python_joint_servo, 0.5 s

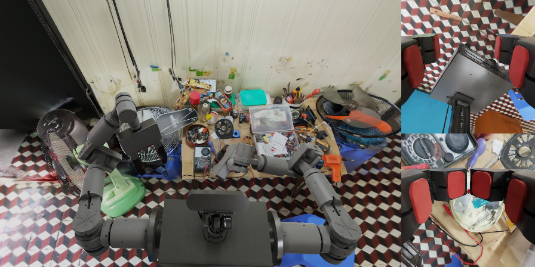R joints -22 96 24 -96 35 107 23, 475 -45 93, 53 12 -84, 73 -58 37, 2. L joints -158 -76 135 -91 -77 126 -101, 377 304 173, -16 -10 -98, 51 -86 0, 106. Camera -133 34 1333, 52 2 -85, 3 -100 -1
right.servo_j([-0.388, 1.675, 0.413, -1.684, 0.611, 1.864, 0.397])
right.gripper.move(0.002)
left.servo_j([-2.758, -1.323, 2.361, -1.587, -1.349, 2.197, -1.755])
left.gripper.move(0.106)

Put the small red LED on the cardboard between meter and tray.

right.servo_j([-0.337, 1.767, 0.378, -1.580, 0.681, 1.889, 0.211])
right.gripper.move(0.000)
